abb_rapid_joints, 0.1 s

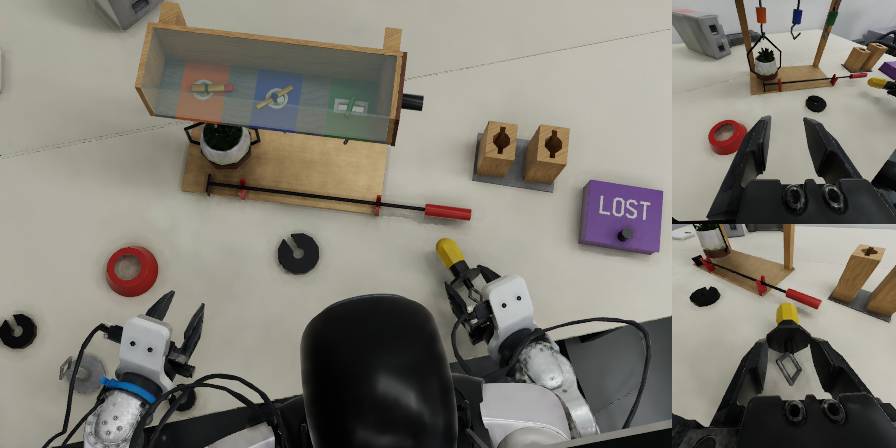R joints 37 -27 -3 -44 25 17 11, 182 -154 40, 83 29 -47, 32 -95 -2, 42. L joints 59 66 24 -39 -55 -12 -11, 193 190 110, 80 -45 -39, -49 -87 0, 33. Camera -5 42 1085, 27 -4 -96, -16 -99 0
T_ROB_R: MoveAbsJ [37.1,-27.3,-2.9,-44.1,25.1,16.9,11.5], vmax, fine, tool0;
T_ROB_R: g_MoveTo 41.8;
T_ROB_L: MoveAbsJ [58.5,66.3,23.8,-38.6,-54.5,-11.8,-11.1], vmax, fine, tool0;
T_ROB_L: g_MoveTo 33.4;

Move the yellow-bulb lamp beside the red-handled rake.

T_ROB_R: MoveAbsJ [36.4,-26.4,-1.4,-40.3,23.1,14.1,11.8], vmax, fine, tool0;
T_ROB_R: g_MoveTo 0.0;
T_ROB_L: g_MoveTo 34.2;
